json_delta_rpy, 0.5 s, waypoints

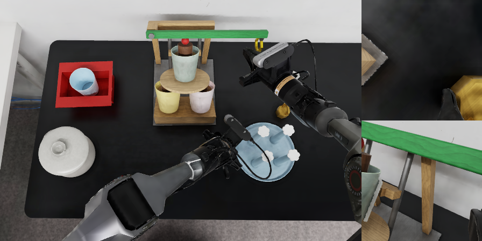R 519 -189 215, 82 47 -34, 50 -87 0, 0. L 312 -144 17, 23 -25 -94, -75 -66 0, 37. Camera 149 -6 859, 28 -1 -96, -2 -100 0

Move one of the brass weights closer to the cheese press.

{"right": {"position": {"x": -0.1, "y": 0.1, "z": -0.1}}, "left": {"position": {"x": 2.8, "y": 54.1, "z": 31.1}, "rotation": {"roll": 0.0, "pitch": 0.4, "yaw": -7.1}, "grip": 0.23}}
